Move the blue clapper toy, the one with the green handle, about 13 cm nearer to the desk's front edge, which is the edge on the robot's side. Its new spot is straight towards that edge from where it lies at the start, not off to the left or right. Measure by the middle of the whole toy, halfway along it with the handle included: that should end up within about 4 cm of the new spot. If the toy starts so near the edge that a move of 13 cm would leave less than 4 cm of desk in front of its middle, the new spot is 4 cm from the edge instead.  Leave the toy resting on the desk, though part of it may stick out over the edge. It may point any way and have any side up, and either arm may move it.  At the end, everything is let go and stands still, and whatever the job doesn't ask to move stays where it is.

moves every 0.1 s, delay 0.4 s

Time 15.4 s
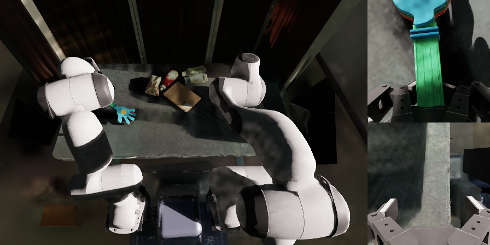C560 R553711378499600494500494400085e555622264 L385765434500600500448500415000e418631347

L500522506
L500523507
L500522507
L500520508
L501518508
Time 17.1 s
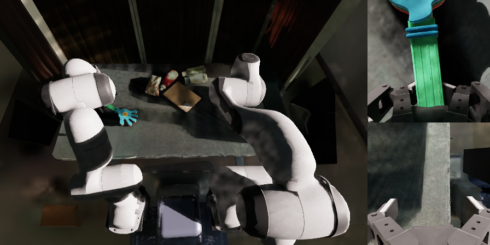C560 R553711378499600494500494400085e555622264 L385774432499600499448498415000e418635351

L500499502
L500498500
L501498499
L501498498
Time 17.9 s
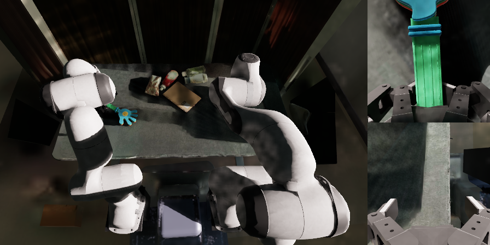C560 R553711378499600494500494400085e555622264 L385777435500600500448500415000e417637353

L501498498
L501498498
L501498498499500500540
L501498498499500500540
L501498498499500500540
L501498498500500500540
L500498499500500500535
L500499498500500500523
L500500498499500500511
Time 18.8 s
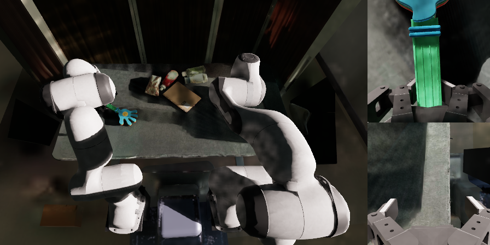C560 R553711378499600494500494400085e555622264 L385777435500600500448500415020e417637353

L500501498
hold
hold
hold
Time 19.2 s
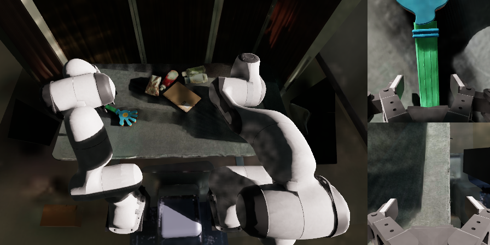C560 R553711378499600494500494400085e555622264 L385776435501600500448500415061e417637353

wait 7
L507499496500499501500
L512498493500498501500
L516497491
L517496491501496501500
L515496493502496501500
L512497494502496501500
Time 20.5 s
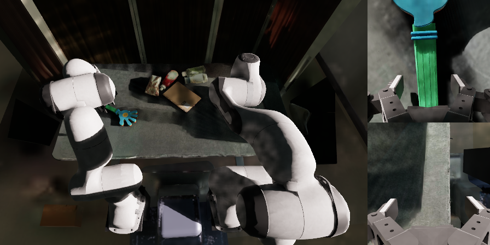C560 R553711378499600494500494400085e555622264 L386776434501600499448500415062e417637353

L509498495502497501500
L509499496502497501500
L509500496502497501500
L509500497502497501500
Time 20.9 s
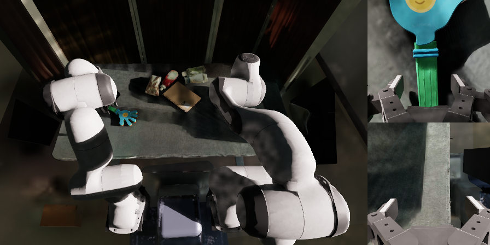C560 R553711378499600494500494400085e555622264 L390776432501600498449499414062e419635352

L507499499502497501500
L505498501502497501500
L503497502502497501500
L502497502502498501500
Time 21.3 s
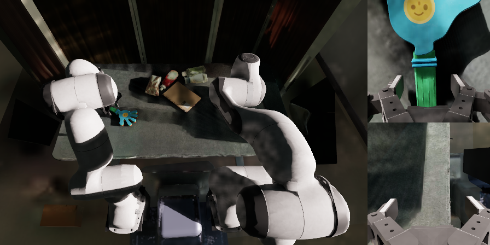C560 R553711378499600494500494400085e555622264 L392777430501600498449499414062e420634351

L502497502502498501500
L502498502
L502498501
hold
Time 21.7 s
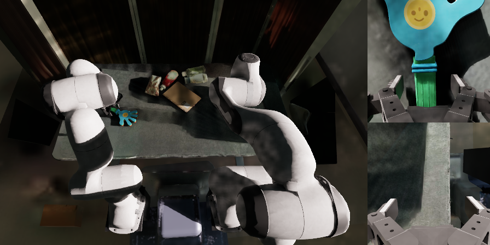C560 R553711378499600494500494400085e555622264 L393777429501600499450499414062e420634351

hold
hold
L498501500
hold
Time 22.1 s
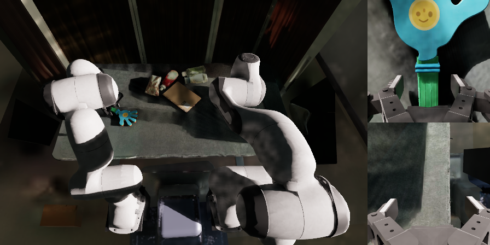C560 R553711378499600494500494400085e555622264 L394776430500600500451500413062e420634350

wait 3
L499501500500500500460
L499501500500500500460
L499501500500500500460
L500501500500500500460
L500501500500500500470
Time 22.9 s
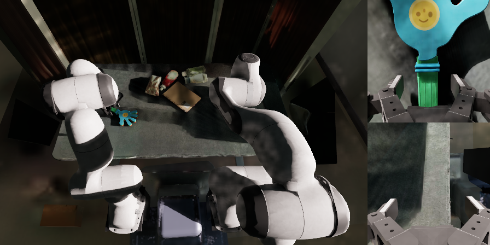C560 R553711378499600494500494400085e555622264 L394776430500600500451500413061e420634350

L500501500500500500475
L500501500500500500475
L500501500500500500475
hold
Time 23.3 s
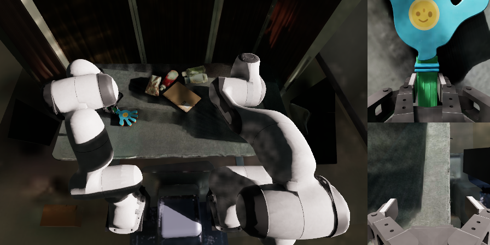C560 R553711378499600494500494400085e555622264 L394776430500600500451500413025e420634350

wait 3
L499493499
L499485498
L497475492
L496467486
L497470485
L500476487
L502484490
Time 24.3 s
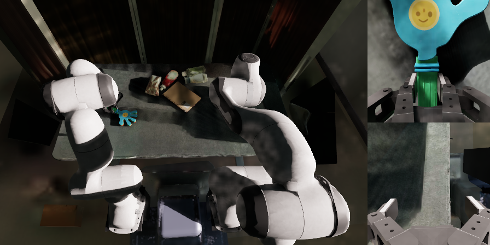C560 R553711378499600494500494400085e555622264 L394776430500600501451500413025e420633349

L503491493
L502494495
L502495496
L501494498
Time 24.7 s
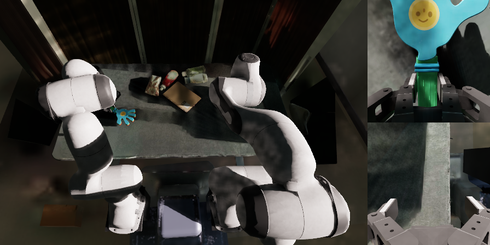C560 R553711378499600494500494400085e555622264 L392769428499600502451501413025e421630345

L501494499
L500496500
L500498500
hold
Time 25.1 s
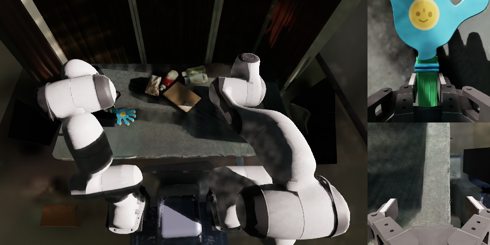C560 R553711378499600494500494400085e555622264 L393769427500600501451501413025e421629344

hold
hold
hold
hold
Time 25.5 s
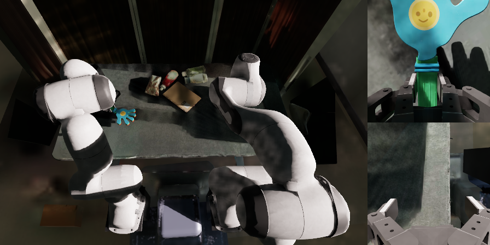C560 R553711378499600494500494400085e555622264 L393767426500600500451501413025e421628343

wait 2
L495499487
L490497473
L487494463
L486498459
L488502462
L490505467502503500490
L492507474502503500490
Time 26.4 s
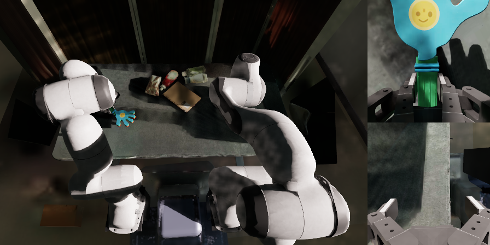C560 R553711378499600494500494400085e555622264 L392768423500600499452499412025e421627342

L495506482502503500490
L496507490502503500490
L497507495502503500490
L497508498502503500490
